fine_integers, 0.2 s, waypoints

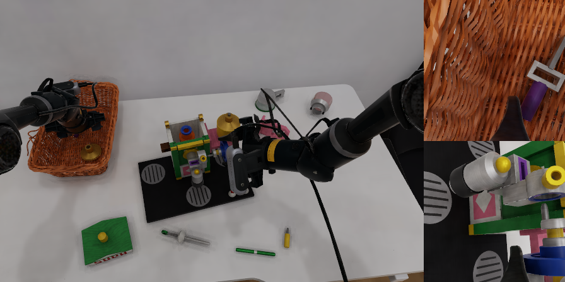R 386 -80 151, 55 59 -59, 67 11 73, 49. L 588 303 35, 44 19 -88, 24 -97 -9, 58. Camera 8 -5 695, 60 -7 -80, -11 -99 0
38592,-7994,15148,14917,22311,13389,4933,58799,30313,3520,-28939,-3275,-7116,5812

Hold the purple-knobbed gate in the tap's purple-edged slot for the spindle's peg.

38604,-8000,15165,14920,22312,13387,576,58918,30685,2816,-28915,-3495,-6840,5902
